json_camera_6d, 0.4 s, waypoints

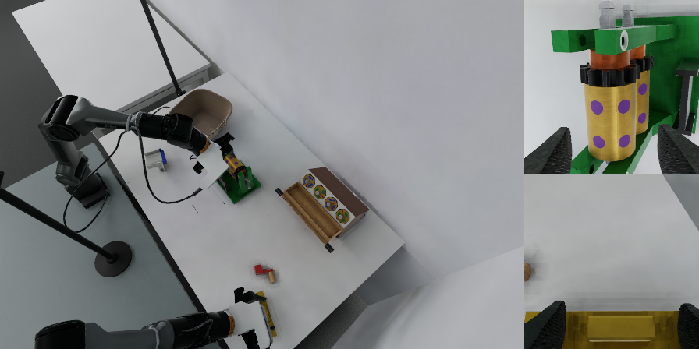R 7 366 771, 68 17 71, 30 82 -48, 70. L -111 -43 891, 39 26 88, -71 69 11, 54. Camera 902, -1 -50 -86
{"right": {"position": [0.007, 0.366, 0.771], "rotation": [0.670, -0.540, -0.509, 0.296, 0.823, -0.485], "gripper": 0.070}, "left": {"position": [-0.111, -0.043, 0.891], "rotation": [0.583, 0.672, -0.457, -0.711, 0.694, 0.113], "gripper": 0.054}}

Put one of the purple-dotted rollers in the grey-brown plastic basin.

{"right": {"position": [0.000, 0.368, 0.768], "rotation": [0.677, -0.532, -0.509, 0.289, 0.828, -0.481], "gripper": 0.070}, "left": {"position": [-0.111, -0.043, 0.892], "rotation": [0.582, 0.675, -0.454, -0.713, 0.692, 0.114], "gripper": 0.053}}
